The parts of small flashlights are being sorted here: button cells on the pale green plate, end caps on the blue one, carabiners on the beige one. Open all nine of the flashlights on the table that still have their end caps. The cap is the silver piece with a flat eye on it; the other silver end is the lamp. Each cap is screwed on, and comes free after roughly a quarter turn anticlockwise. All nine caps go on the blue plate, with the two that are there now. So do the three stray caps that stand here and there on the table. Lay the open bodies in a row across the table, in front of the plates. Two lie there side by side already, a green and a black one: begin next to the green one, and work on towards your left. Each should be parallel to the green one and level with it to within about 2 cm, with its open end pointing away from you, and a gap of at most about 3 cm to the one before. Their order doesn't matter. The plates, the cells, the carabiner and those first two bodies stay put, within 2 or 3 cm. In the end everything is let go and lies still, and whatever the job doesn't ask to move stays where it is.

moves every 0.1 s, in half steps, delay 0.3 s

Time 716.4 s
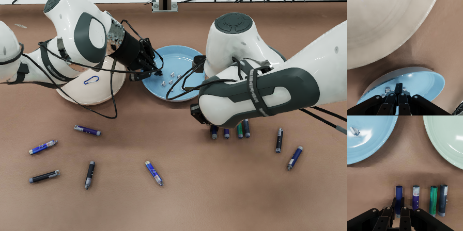C557 R530714378500600500600500501012e591578303 L494709420557581512521471594003e404608318

R502500500500500500514 L498498500500498500522
R502500500500500500514 L498498500500498500522
R500500498500500500506 L498500500500498500510
hold
hold
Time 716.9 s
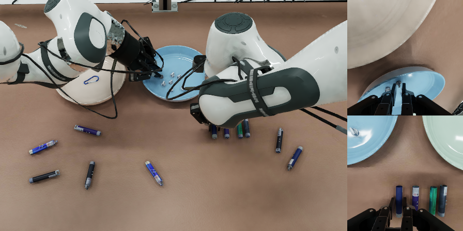C557 R530714378500600500600500501023e591578303 L494709420557581512521471594020e404608318

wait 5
R502464498 L498466496500504500500
R500428498 L498432496500510502500
R500426498500490500500 L496404494502520502500
R504432492498478500500 L494384490504530502500
R506452488498472498500 L490392490504534502500
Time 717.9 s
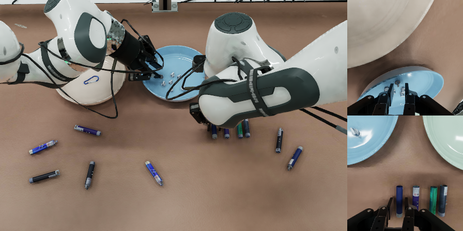C557 R530713379500600500600500501025e591578302 L494708421558581513521470593025e404608318

R507468484496462500500 L485398481508540502500
R505476480494454500500 L481404475512546502500
R505482480494460500500 L485430475510536500500
R505476480494456500500 L481436465512540500500
